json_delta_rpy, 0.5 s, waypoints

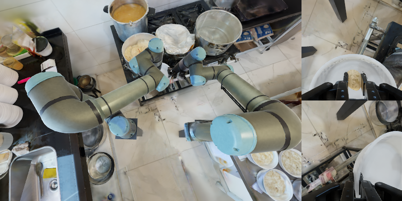R 388 -23 140, 7 39 -92, 14 91 40, 9. L 372 89 178, 1 0 -100, 74 68 1, 24. Camera -69 90 986, 29 3 -96, 3 -100 -3

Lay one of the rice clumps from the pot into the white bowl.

{"right": {"position": {"x": -0.1, "y": 0.0, "z": -0.2}}, "left": {"position": {"x": -0.1, "y": 0.0, "z": -16.0}, "rotation": {"roll": -0.2, "pitch": 0.0, "yaw": 0.0}}}
